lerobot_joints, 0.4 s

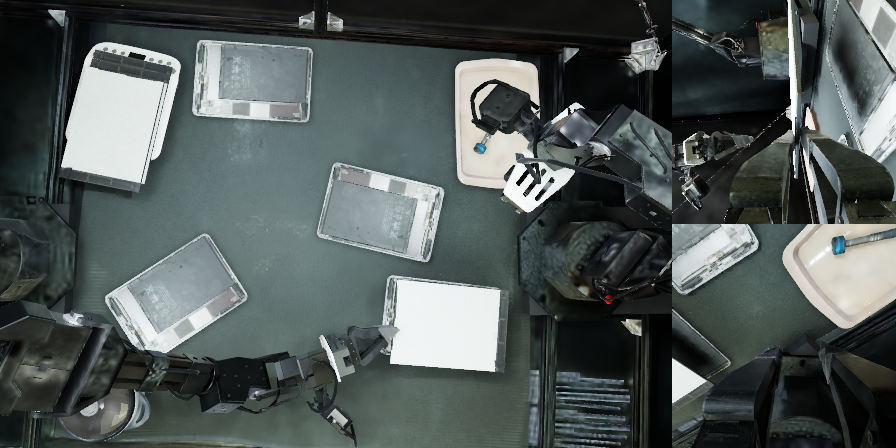R joints -41 -29 42 1 76 0, 125 -319 164, 0 -1 -100, 76 -65 0, 26. L joints -24 44 7 129 56 -60, -109 -143 89, 28 -96 -9, -2 9 -100, 3. Camera 6 -12 840, 7 -6 -100, 0 -100 6
{"right_j1.pos": -41.5, "right_j2.pos": -28.6, "right_j3.pos": 41.9, "right_j4.pos": 0.9, "right_j5.pos": 75.9, "right_j6.pos": -0.5, "right_grip.pos": 43, "left_j1.pos": -23.6, "left_j2.pos": 44.2, "left_j3.pos": 7.1, "left_j4.pos": 129.3, "left_j5.pos": 55.6, "left_j6.pos": -60.4, "left_grip.pos": 6}

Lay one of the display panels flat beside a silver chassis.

{"right_j1.pos": -41.5, "right_j2.pos": -28.6, "right_j3.pos": 41.9, "right_j4.pos": 0.9, "right_j5.pos": 75.9, "right_j6.pos": -0.5, "right_grip.pos": 44, "left_j1.pos": -26.5, "left_j2.pos": 44.8, "left_j3.pos": 3.6, "left_j4.pos": 123.3, "left_j5.pos": 54.1, "left_j6.pos": -55.5, "left_grip.pos": 0}
